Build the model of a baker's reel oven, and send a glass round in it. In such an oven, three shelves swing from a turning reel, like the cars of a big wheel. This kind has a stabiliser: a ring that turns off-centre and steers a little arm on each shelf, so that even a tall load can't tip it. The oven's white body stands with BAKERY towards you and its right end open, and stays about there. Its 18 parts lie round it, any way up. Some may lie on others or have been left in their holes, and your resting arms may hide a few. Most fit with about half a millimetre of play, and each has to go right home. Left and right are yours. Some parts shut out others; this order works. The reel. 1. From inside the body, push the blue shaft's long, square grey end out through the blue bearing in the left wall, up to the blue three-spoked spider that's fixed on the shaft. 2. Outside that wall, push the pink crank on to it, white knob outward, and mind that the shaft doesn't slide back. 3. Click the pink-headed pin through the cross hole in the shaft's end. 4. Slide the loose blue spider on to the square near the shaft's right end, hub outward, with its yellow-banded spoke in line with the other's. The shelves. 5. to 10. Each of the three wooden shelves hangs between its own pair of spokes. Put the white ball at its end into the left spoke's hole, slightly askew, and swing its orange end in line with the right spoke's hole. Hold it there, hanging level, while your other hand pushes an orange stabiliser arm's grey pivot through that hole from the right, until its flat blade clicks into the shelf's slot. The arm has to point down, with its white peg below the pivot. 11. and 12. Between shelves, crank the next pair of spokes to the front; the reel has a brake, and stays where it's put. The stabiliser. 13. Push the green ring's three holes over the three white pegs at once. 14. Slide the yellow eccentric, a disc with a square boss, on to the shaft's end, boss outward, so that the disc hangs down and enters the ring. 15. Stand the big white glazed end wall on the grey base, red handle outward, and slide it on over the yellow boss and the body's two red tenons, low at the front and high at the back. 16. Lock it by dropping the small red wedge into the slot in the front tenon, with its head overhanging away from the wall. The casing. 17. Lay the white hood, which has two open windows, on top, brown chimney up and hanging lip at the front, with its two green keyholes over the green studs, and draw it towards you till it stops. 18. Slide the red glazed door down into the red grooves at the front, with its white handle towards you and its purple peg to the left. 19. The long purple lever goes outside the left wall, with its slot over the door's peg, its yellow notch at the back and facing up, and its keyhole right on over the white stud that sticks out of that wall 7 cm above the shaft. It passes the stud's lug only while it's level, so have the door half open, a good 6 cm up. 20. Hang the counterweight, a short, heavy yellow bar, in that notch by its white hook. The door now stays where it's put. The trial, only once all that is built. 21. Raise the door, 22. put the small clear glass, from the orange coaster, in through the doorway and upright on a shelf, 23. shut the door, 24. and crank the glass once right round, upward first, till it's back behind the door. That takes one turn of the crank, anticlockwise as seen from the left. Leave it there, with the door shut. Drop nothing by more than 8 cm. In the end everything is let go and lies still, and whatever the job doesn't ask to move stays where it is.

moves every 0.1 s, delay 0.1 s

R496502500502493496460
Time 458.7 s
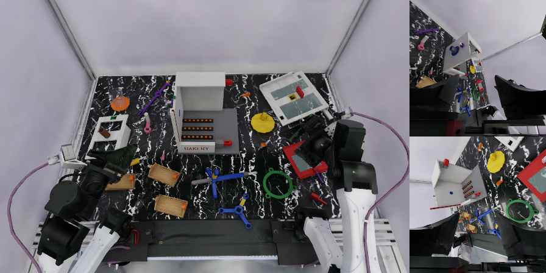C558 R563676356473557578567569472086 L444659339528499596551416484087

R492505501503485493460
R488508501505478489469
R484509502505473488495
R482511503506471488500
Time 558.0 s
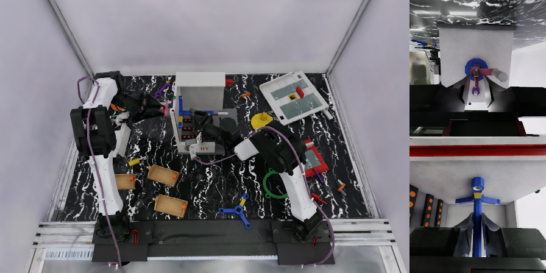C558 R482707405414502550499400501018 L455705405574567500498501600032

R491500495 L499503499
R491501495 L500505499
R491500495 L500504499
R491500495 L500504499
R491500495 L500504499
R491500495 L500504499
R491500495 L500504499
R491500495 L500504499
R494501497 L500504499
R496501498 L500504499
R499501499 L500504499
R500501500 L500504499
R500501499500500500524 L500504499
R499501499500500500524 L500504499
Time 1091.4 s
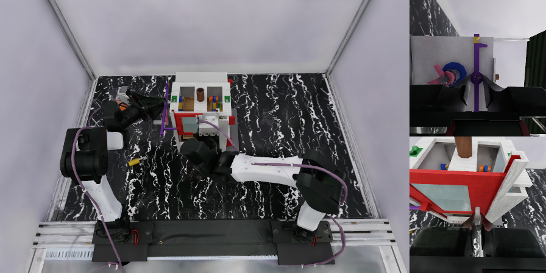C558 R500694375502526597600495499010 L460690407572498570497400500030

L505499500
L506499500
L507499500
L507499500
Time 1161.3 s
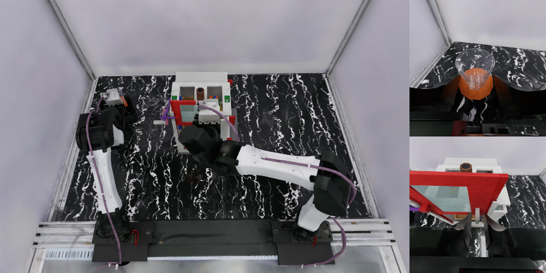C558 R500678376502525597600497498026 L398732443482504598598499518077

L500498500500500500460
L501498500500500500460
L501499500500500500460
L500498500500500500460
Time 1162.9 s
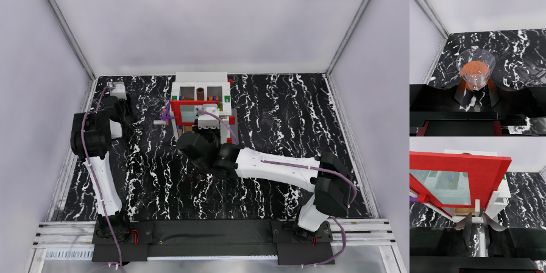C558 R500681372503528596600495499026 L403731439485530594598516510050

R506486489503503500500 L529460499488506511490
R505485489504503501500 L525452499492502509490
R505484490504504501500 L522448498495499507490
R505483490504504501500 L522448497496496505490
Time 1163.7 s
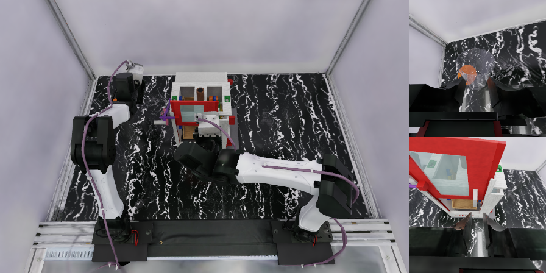C558 R501682366504529596600492498026 L418712438485546587595531500050

R501478492504502503500 L518453496503490498490
R500479493504501503500 L518448495506489497490
R499479494503500503500 L517449492507487497490
R498479493503499503500 L518448489506485497490
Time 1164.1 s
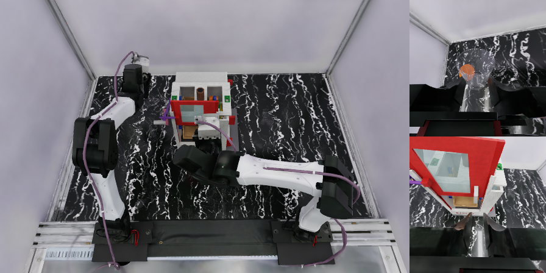C558 R501681363503529596600492500026 L425702437479547586595531506050

R498479494503499503500 L516454491506487497490
R499480497501498504500 L517452490508487496490
R500482499499496504500 L515451486509485496490
R500483501497494503500 L516449483509484495490
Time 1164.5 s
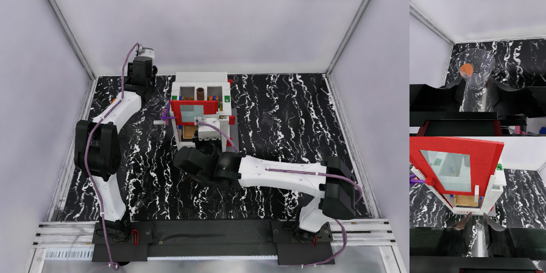C558 R501680362501530596600493501026 L431692434471545585594531516050

R500486501497494503500 L514453486509486496490
R502489503497493502500 L515451485511486495490
R505493505496492501500 L513451482511485495490
R507495507496491501500 L515449480512484495490
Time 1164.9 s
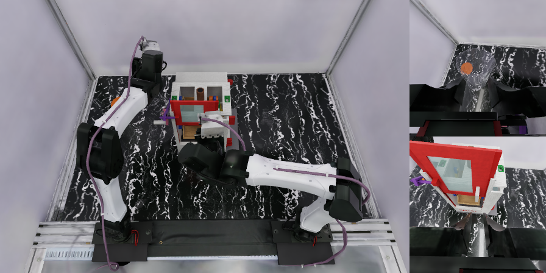C558 R501677361495533594600495507026 L438682431464541584592528526050

R506496506497492501500 L512455482511486495490
R509495506497491501500 L514454481512488495490
R513495506497490502500 L513455480512489495490
R518495507497489502500 L516452478513489495490
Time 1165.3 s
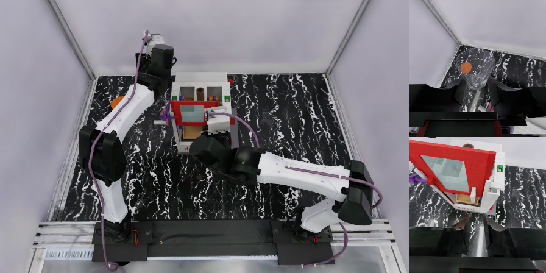C558 R505677362489538592599496514026 L444672428458536583591523536050

R514493506499491502500 L514456481512491495490
R518492505501490503500 L516455479513493494490
R522494504502489503500 L515455478513493493490
R533497505502489502500 L517453476513493493490
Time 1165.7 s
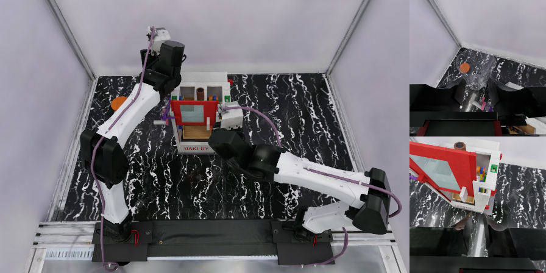C558 R513677364482541590598498521026 L451663424456531584590517541050

R525491505503491503500 L515458479512494494490
R521489503506489504500 L515459476512494493490
R519494501507488503500 L514463472512494493490
R526500500508487502500 L516462469512494493490
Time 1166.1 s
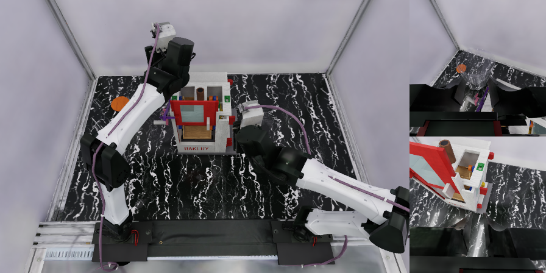C558 R524677364476540589596500526026 L458653419456525586590509544050

R520495501507489502500 L513465472511495493490
R514490500510488502500 L512463470512495492490
R510491499511488501500 L510464467513494491490
R514497497512488500500 L512464463513494490490
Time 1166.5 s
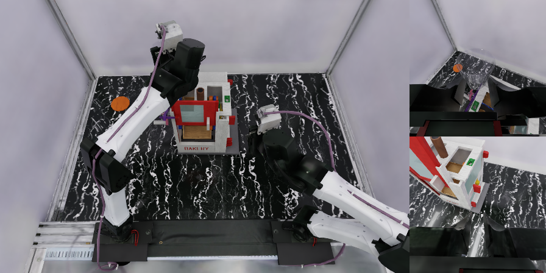C558 R534679363469535588594500533026 L466645412457520588590500544050

R511495498511490500500 L510469468512495491490
R504490500510492501500 L513471468512498489490
R498489503508494501500 L514475468511500489490
R498492504506495501500 L519476465511502488490
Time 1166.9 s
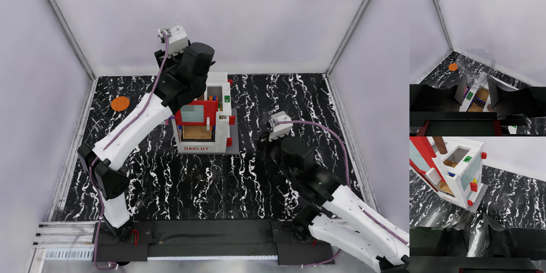C558 R540680361464529588592498539026 L472638404459515590590489543050

R499494505505497501500 L517483471509502490490
R499493505505498501500 L521491474507505491490
R497491504505498502500 L524497476505507491490
R496490504505499502500 L528499477505509491490
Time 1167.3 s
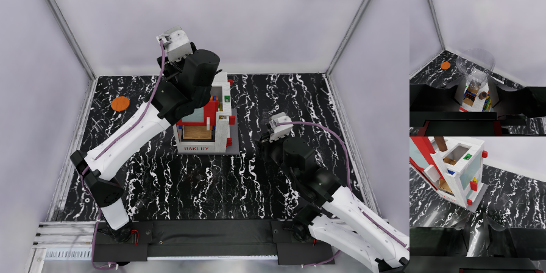C558 R541681361463530588592497540026 L479632395466511593591478535050

R496490505505499502500 L535499473505514491490
R496490505504499502500 L536501472504517490490
R496490505504499502500 L532501477504516491490
R497491504504499501500 L534503476503518492490
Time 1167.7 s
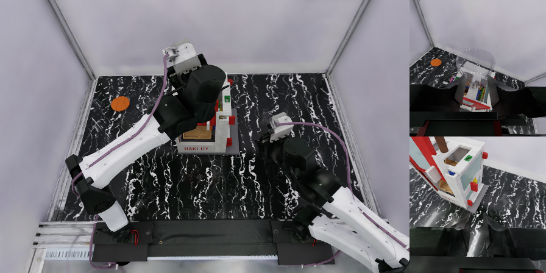C558 R541681361462528588591497540026 L488633386480510597593472522050

R498492503503499501500 L537507475503520493490
R499495502 L535509477502519495490
R500498501 L536512475502520495490
R500499501 L535512473502521495490
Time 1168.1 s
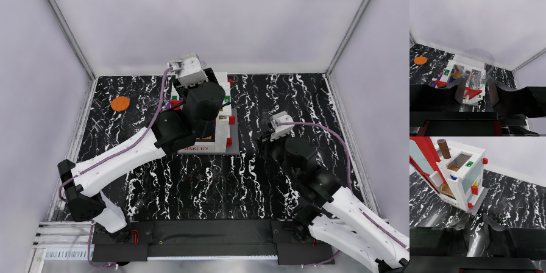C558 R540678362461525589591497541026 L497636379497510599594467506050

L532514474502519495490
L531515471503520496490
L531516470504520495490
L529518470504519496490
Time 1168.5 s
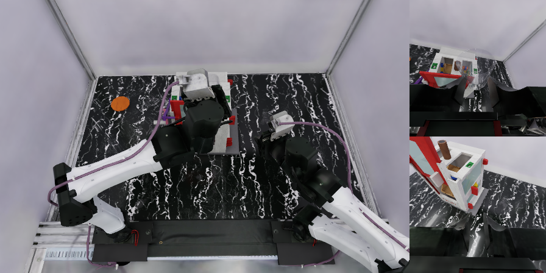C558 R540678362461525589591497541026 L505642371515510598594466489050

L527521469504518497490
L524522470504517497490
L521525470504516497490
L516529474504514499490
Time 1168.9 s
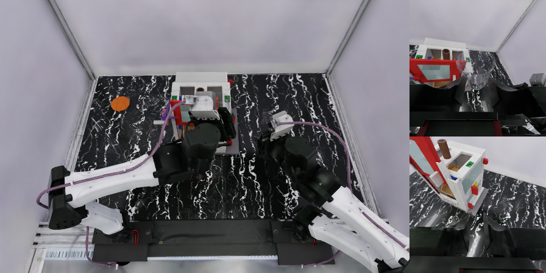C558 R540678362461525588591497541026 L511651362531509595591468473050

L513531477504512500490
L510533479504510501490
L508521485503507500490
L505522489503504501490
